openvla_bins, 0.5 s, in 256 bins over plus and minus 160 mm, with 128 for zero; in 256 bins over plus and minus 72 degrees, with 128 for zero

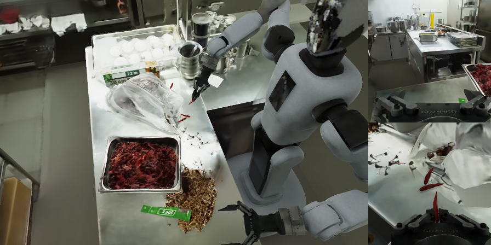R 50 -121 1368, -40 86 32, -79 -50 36, 8. L 110 329 801, -96 16 22, 0 -80 60, 102. Camera 1091, 1 -59 -81

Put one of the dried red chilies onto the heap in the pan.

123 134 114 127 126 128 18 128 128 128 128 128 128 255
